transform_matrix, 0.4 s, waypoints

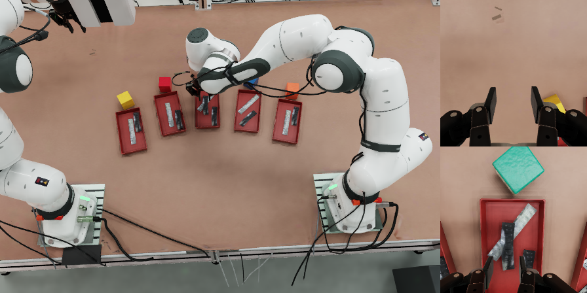R 412 6 72, -3 -2 -100, -3 -100 2, 37. L 634 482 250, 0 0 -100, -2 -100 0, 45. Camera -308 -25 1214, 40 -2 -92, -5 -100 0
right matrix: 0.999 -0.028 -0.025 0.412 -0.029 -0.999 -0.018 0.006 -0.025 0.019 -1.000 0.072; gripper: 0.037
left matrix: 1.000 -0.015 0.000 0.634 -0.015 -1.000 -0.001 0.482 0.000 0.001 -1.000 0.250; gripper: 0.045

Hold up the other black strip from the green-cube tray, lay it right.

right matrix: 0.999 -0.028 -0.017 0.415 -0.028 -0.999 -0.018 0.006 -0.017 0.019 -1.000 0.044
left matrix: 1.000 -0.016 0.000 0.634 -0.016 -1.000 -0.001 0.482 0.000 0.001 -1.000 0.250
